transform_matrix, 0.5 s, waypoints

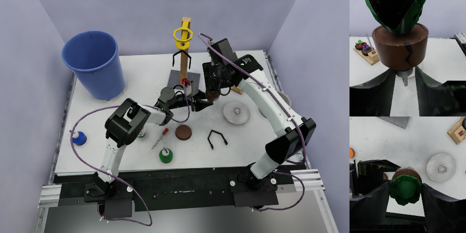R 343 -148 264, 57 7 -81, 14 -99 1, 53. L 337 -146 170, 7 -99 15, -100 -7 -3, 31. Camera -158 35 957, 47 -2 -88, -5 -100 0
right matrix: 0.806 0.139 0.575 0.343 0.118 -0.990 0.075 -0.148 0.580 0.008 -0.815 0.264; gripper: 0.053
left matrix: -0.040 -0.997 0.068 0.337 0.144 -0.073 -0.987 -0.146 0.989 -0.029 0.147 0.170; gripper: 0.031

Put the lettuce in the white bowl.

right matrix: 0.810 0.120 0.574 0.345 0.099 -0.993 0.068 -0.159 0.578 0.002 -0.816 0.308; gripper: 0.012
left matrix: -0.041 -0.997 0.072 0.337 0.146 -0.077 -0.986 -0.146 0.988 -0.030 0.148 0.170; gripper: 0.000
